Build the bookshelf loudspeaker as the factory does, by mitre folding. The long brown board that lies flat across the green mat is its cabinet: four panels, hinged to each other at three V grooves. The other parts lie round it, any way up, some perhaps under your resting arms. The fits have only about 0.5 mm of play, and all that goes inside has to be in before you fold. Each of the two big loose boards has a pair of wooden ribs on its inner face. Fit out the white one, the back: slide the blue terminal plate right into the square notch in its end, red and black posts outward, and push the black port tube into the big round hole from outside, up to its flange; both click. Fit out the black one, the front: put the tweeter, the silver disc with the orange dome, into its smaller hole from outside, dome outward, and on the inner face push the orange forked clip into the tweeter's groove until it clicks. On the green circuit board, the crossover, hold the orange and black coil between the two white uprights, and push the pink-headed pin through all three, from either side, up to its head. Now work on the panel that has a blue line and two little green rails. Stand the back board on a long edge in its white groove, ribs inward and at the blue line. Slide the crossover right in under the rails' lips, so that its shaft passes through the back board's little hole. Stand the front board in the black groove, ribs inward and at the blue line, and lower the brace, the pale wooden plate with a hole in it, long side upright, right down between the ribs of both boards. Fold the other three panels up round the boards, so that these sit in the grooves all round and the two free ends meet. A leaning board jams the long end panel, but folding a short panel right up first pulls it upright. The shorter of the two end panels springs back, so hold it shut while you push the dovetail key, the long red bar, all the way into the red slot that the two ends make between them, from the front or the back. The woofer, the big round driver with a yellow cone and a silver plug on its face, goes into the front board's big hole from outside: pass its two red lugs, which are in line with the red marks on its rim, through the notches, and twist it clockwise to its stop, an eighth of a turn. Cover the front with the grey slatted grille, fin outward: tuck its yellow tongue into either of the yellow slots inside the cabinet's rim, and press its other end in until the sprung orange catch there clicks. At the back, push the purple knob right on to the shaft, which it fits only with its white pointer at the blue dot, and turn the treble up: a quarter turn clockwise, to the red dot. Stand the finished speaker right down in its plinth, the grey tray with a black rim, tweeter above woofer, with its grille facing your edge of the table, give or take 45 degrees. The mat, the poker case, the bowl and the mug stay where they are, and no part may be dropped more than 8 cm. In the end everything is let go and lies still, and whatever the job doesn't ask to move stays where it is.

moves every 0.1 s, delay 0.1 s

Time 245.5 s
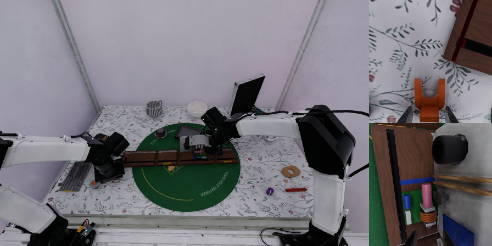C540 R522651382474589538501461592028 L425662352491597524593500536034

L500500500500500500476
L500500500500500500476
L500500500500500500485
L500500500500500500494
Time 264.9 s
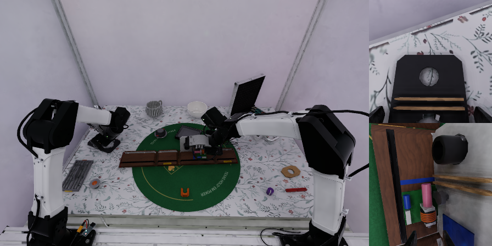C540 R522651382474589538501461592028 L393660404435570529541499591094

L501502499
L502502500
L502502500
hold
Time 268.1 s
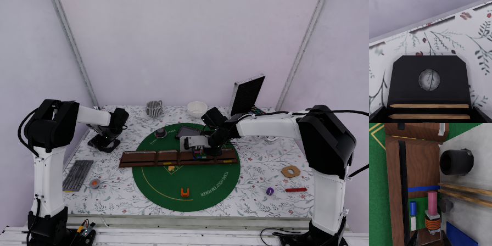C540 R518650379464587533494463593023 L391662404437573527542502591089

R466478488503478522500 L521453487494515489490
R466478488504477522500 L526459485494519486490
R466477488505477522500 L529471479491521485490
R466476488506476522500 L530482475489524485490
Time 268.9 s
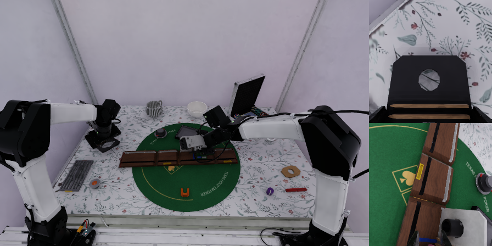C540 R501640373428567516474452584023 L403651393467590530571502570089

R467484481506475521500 L532480480496526484490
R468488481506475520500 L532481479497527484490
R469491482506475520500 L532481478498527484490
R469490482507475519500 L531481477499527484490
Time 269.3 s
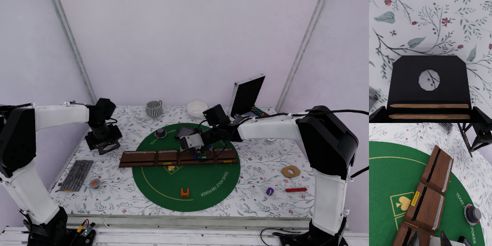C540 R495636370417555505468444577023 L409649388485594530584496555089

R467485481508475520500 L531480478500527484490
R465480481509475521500 L531480479502527484490
R464477480510474522500 L531481479503528484490
R465478479510474522500 L531481478504528483490
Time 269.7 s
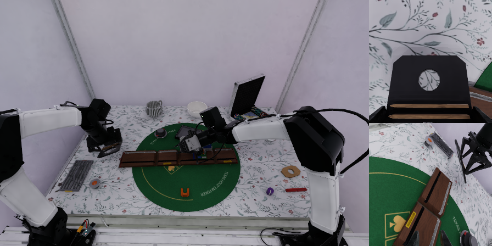C540 R487634367410543492463436567023 L416647381504596529593486534089

R467480478510474521500 L531480480505528483490
R467482477510474521500 L532479481507527483490
R466483475510475520500 L533478481508527483490
R465487474508478517500 L533478481510527482490
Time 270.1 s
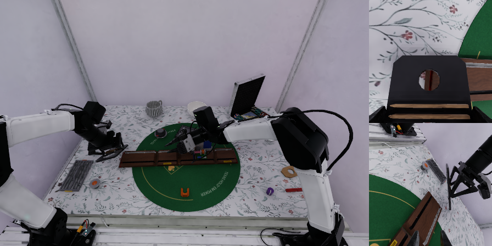C540 R478629363407528476463424554023 L422645374522594526596474511089

R465493474506483513500 L533476483511527481490
R468497476504488509500 L533476484512527481490
R471501479502492506500 L534475485514527480490
R474503482501494504500 L535474484515527480490
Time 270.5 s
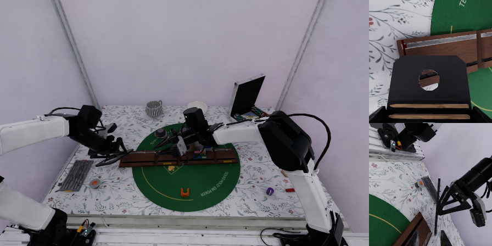C540 R469627358408520465465417544023 L429644367540589522592462489089

R475505485500496503500 L535474483516527480490
R481505489499497502500 L535472484517527479490
R487505493 L535472484517527479490
R492504497 L529475489514521482490
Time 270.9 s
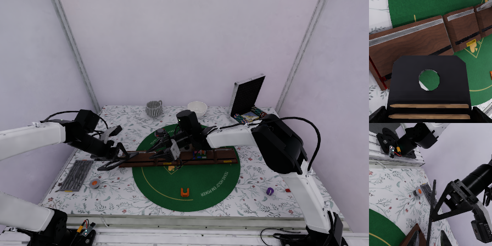C540 R463627354409518462465416542023 L436642361556581519581452466089

R494503499 L528474489514519483490
R494503499 L526475489514517483490
R494504498 L526475488514517483490
R495505498 L523476491512514486490
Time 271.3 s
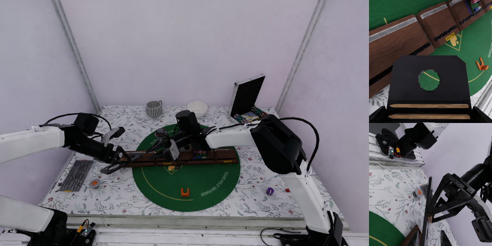C540 R463627354409518462466416542023 L440641358566573516570447452089

R496503497 L522476493511513487490
R497501497 L520476493511512487490
R499498499 L521477491510512487490
R500498500 L520477490510512487490
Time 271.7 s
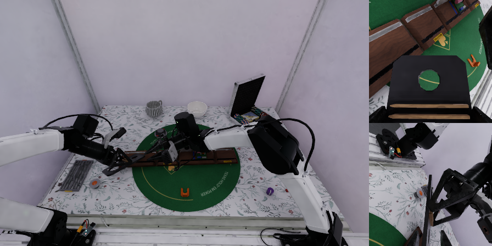C540 R461628353410517461466416542023 L443639356572568514562446443089

L521477490510512487490
L520478491510512487490
L517479493509510489490
L515479495507508490490
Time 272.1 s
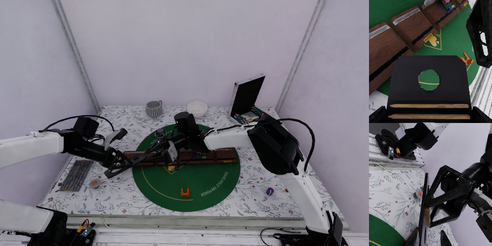C540 R461628353410517461466416542023 L445639354576564513557446438089

L513479496506507491490
L512480496505506491490
L512480496505506492490
L511482497505505493490
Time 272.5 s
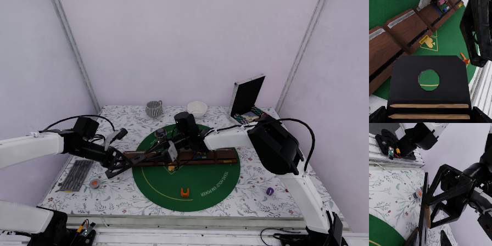C540 R461628353410517461466416542023 L446637354578562512553446435089

L508486498503504494490
L507489498502503495490
R501501501 L507490499502503495490
R501501501 L507490499502503495490
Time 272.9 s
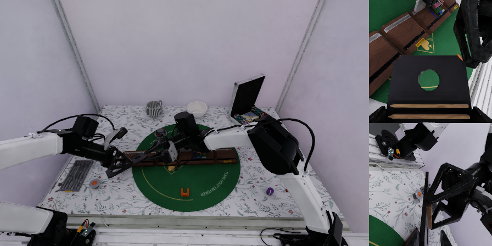C540 R461628353410517461466416542023 L447636353579560512551446433089

L505491499501502496490
L498500503
L495505505499497504490
L494506505499497504490
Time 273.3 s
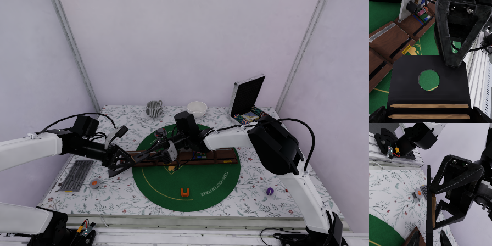C540 R461628353409517462466416542023 L450632352584554509543444429089

L494506505499497504490
L495506504499497504490
L495507504499497504490
L495507503499497503490
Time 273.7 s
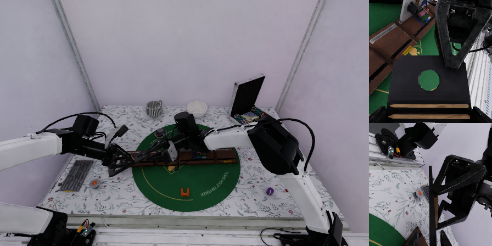C540 R461628353409518461466416542023 L450632352583554510544445429089

L496506502498498502490
L497504501
L499503499
L500501498
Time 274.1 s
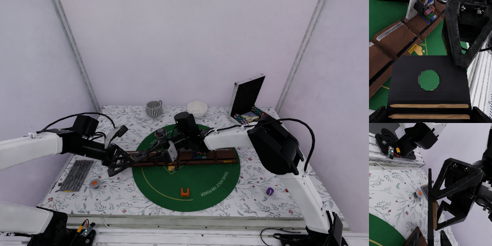C540 R461628353409518461466416542023 L448633353582557511547446430089

L501499498
L501499498
hold
R496501498
R492503497
R492503498
R489503497
R486504496
R484504495
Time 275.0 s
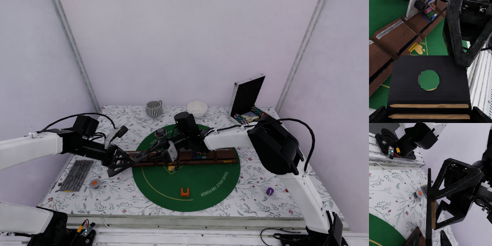C540 R461628353409517461466416542023 L448634353582557511547445431089

R483506495
R483508496
R486508498
R488507500
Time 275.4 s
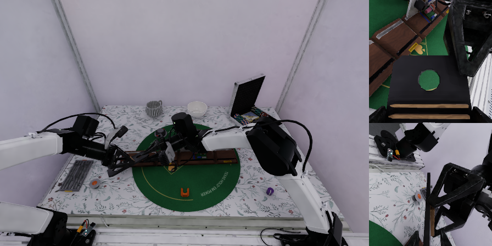C540 R459628351410517460466415541023 L448634353582557511547445431089

R490506501
R491506501
R491506501
R491506501
R492506500
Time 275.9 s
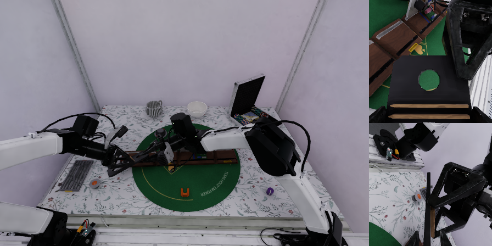C540 R457629352410517461466416542023 L448633353582557511547446431089

R495504499
R497500500
R499497501
R500496502
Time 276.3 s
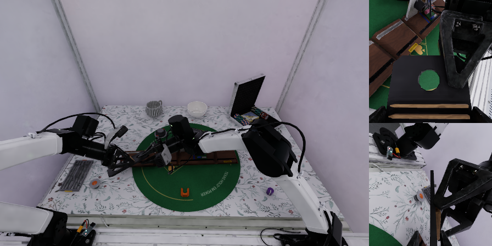C540 R456630351410518461465417543023 L448633353582557511547446431089

R500498501
hold
R500499501501500501478
R501499501501500501478
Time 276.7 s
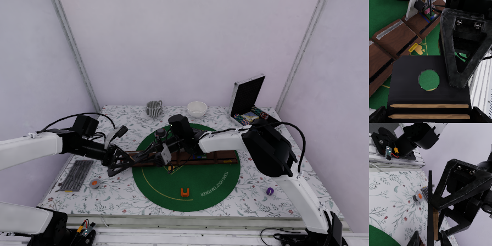C540 R456630351410518461465416542012 L448633353582557511547446431089

R501499501501500501489
R501500500501500500495
R501500501501500500495
R501500500501500500495
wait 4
L500500500500500500514
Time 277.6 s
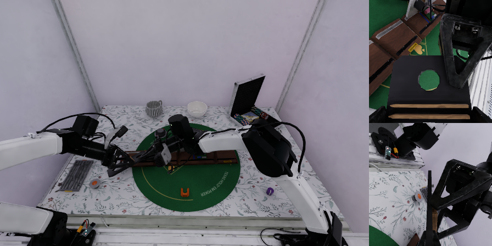C540 R456630351410517461466416542006 L448633353582557511547445431089

L500500500500500500506
L500500500501500500506
hold
hold
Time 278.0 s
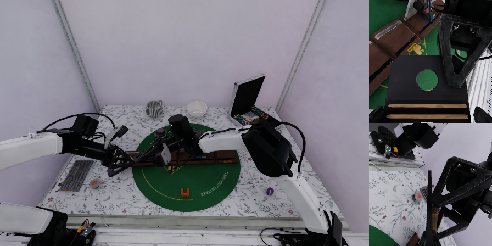C540 R456630351409518462466415541006 L449633353582556511547445431094

hold
hold
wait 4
L499502501
L499503500
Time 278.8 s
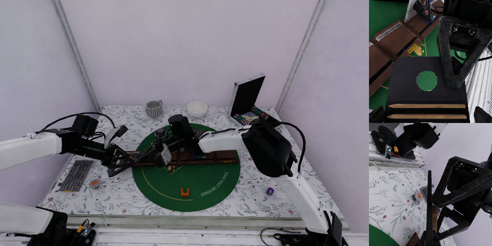C540 R456630351409518461466415541006 L449633353582556512547446430094

L499504499
L500504498
R500498500 L500504498
R500498501 L500503499
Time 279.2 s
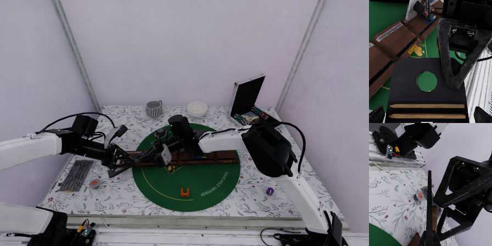C540 R456630351410518461465416542006 L449633353582556512547446430094

R500497500 L499502500
R500497500
R500497501
R500497501
R500497500
R500498500
R499497500
R500497500
R499498500
R500497500
R500498500
R500498500
R500498500
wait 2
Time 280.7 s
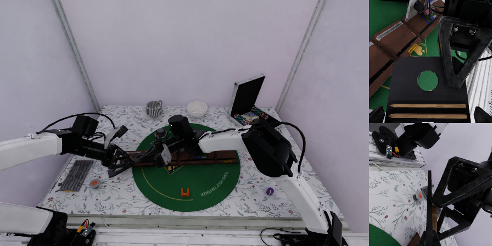C540 R456630351410518461465416542006 L448633353582556512547446430094

hold
R512499502496505496495 L492495499
R525499504491511492495 L484490498
R534498504488516488495 L475484497499500501500
R536491509488519488495 L471477497
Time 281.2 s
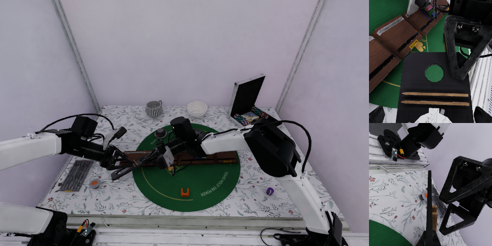C540 R460632349410521462462421548006 L446634352581558511549445432094

R533487513489521489495 L467475492501501503500
R533493513488521488495 L463479484500502506500
R525502511489517489495 L471484482499502505500
R525508510488517488495 L469490477498503510500
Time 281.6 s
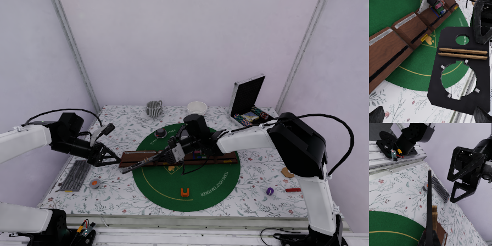C540 R472626350406526476465430562006 L434630352577563513554447435094

R528510509487518487495 L467496474497503515500
R526512508488516488495 L469496478498502515500
R530507508487518488495 L466500479498502518500
R532504509487519488495 L465504478497502521500
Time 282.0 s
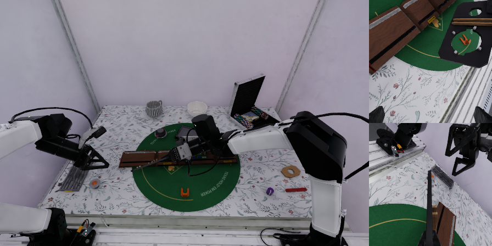C540 R478627350406531483467439572006 L426630347570571510559451436094

R539508508484522486495 L464508480496502524500
R542508509483523485495 L464510482496502526500
R542508509483524485495 L467513488497502527500
R542510508483524485495 L469515492498501528500
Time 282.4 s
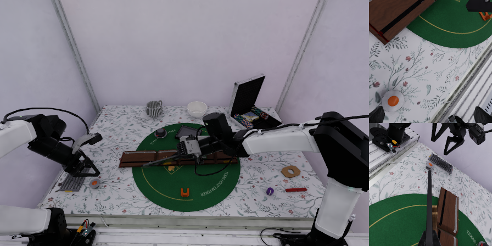C540 R488625350408538495475452584006 L417634342554584505567461437094

R543513507482524484495 L474518497498501528500
R544515507482524484495 L478521500498500529500
R545516507482525484495 L482526504499499529500
R547517506482525484495 L483529509500498529500
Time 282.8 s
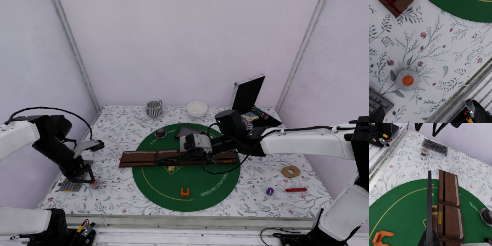C540 R501623351412548508491468594006 L411641339527596499572479434094

R547517505481525484495 L488529514501497527500
R547517505481525485495 L492528518501496525500
R548517504482525485495 L493519517503495518500
R549518503481525485495 L493510513504494511500
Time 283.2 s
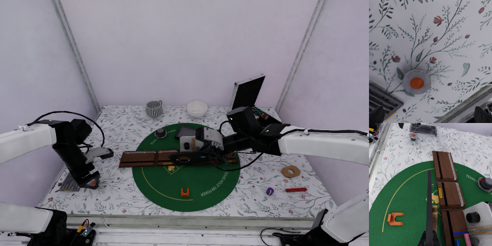C540 R512622352419556517507480598006 L410649341507600495572492431094

R550518502482525485495 L492502509505493506500
R550517502482526485495 L493499506504494504500
R550518501482526485495 L495499504502496503500
R551518500482526484495 L496499503502496502500
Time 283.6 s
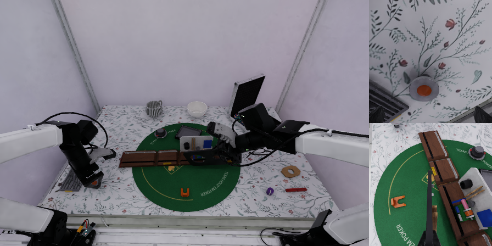C540 R524621352428565526527492596006 L409651343501600498574498433094

R551517501482526485495 L497499502502497501500
R552514501483526485495 L498499502
R551509502484526486495
R550505502486526486495
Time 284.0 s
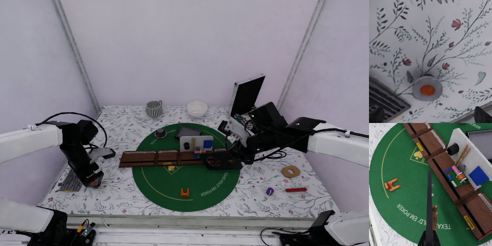C540 R538624352442576530549503587006 L409651343499600499576500435094

R549501502487525487495
R549500501487525487495
R550501500487526487495
R551501500487526486495
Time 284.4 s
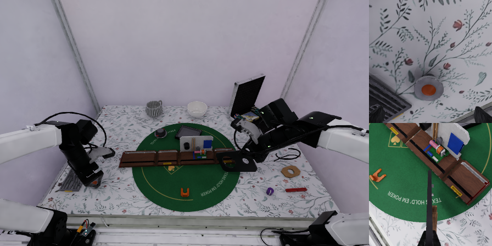C540 R552623352457584533570508571006 L409651344500600500576500435094

R551501499487526486495
R551500499487525486495
R539501498490518488495
R536502496490516489495
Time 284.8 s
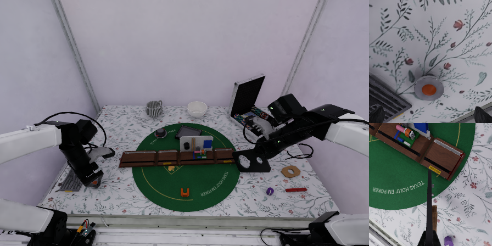C540 R565622353471590533585508552006 L408651344500600500576500435094

R533503496491514489495
R533502497491514490495
R529501498493512490495
R524501498493510491495
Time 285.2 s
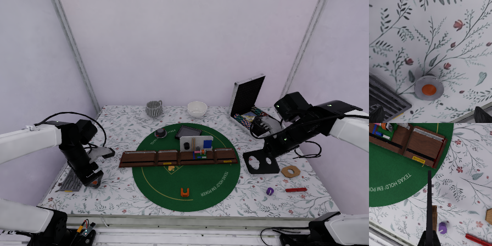C540 R571622352478592531590508542006 L408651344500600500576500435094

R522502498493509491495
R521501499494508492495
R520502499494508492495
R519503499494507492495
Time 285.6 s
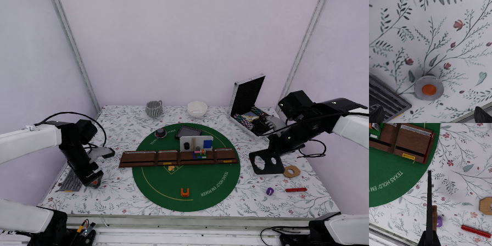C540 R575621351483594530594506534006 L408651344500600500576500435094

R519503499493507492495
R517502500494506492495
R514503500494504493495
R511504499495503493495
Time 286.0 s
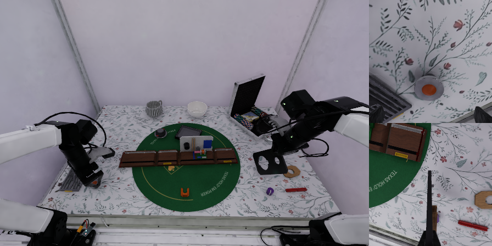C540 R578621351486595529595505529006 L408651344500600500576500435094

R510504499495502493495
R510504500495502493495
R509504500495502494495
R508503500496501495495
